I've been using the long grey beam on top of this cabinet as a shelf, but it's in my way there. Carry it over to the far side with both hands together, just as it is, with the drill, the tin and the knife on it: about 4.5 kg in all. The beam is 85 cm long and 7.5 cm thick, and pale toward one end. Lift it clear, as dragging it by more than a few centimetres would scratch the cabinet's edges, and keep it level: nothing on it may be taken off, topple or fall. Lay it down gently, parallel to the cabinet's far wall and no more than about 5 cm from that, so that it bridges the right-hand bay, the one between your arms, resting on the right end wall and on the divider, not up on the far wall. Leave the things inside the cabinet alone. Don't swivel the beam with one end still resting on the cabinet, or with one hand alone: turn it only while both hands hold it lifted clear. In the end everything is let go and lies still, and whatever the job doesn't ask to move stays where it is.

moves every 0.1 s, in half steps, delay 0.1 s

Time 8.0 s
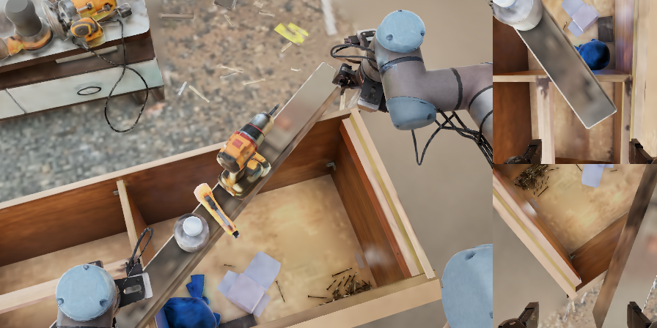C565 R566762412499598518407493536087 L432764297484598510527514405088

R481532531493512501500 L505536504499476491500
R484528528495512502500 L505532504500478494500
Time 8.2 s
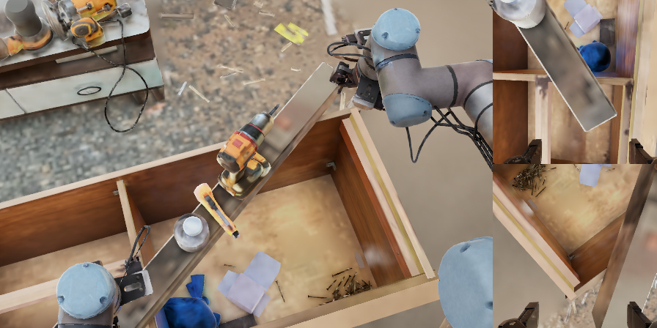C565 R565764413500599517408493538087 L433766297485598509532514406088

R484528528495512502500 L505532504500478494500
R481530529496512500500 L505534504500478494500
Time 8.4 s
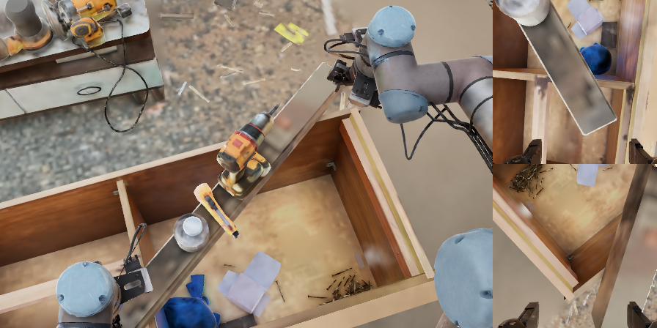C565 R564765415500599516409493540087 L433768298486599509536513408088

R481530531496512500500 L507534505499478493500
R481532531494512500500 L507536505499476491500
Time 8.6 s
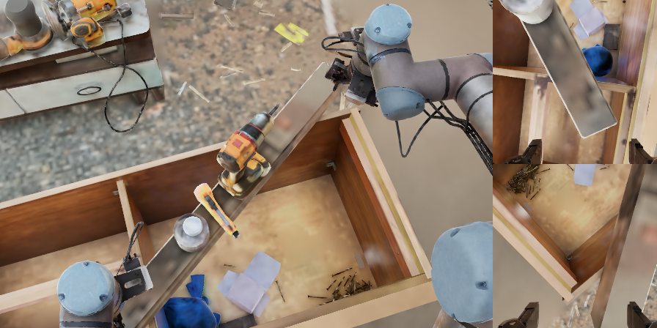C565 R563767417500599515410493543087 L433770298487599508541513410088

R482528527496510500500 L505532504499480493500
R482530527495510502500 L505532504499478493500
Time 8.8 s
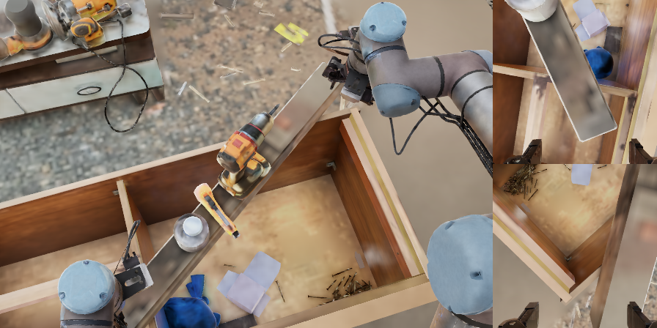C565 R562769419500599514411494545087 L434772298489599508545512412088

R481530529495510502500 L505534504499478493500
R481532531495512502500 L505534504499478493500
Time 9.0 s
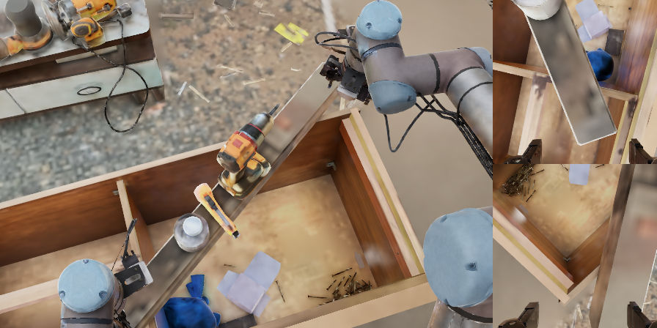C565 R561771420500599513412494547087 L434774299490599507549511414088

R481532531493512501500 L504536506499476491500
R482528527495512502500 L505532504500478494500
